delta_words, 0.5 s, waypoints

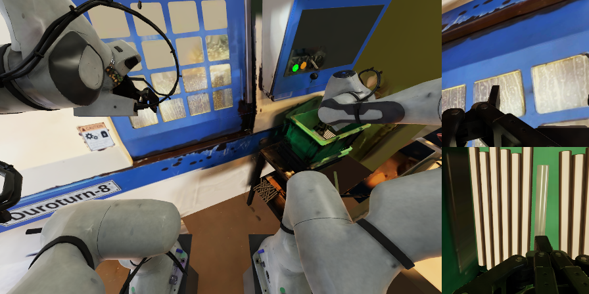R 538 565 639, 26 96 12, -88 28 -38, 0. L -265 302 457, 2 89 46, -100 2 0, 88. Camera 700, 0 72 69, 100 0 0

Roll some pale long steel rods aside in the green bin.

R left 1 up 1 near 7 tipnear 1 tipleft 1 close 1
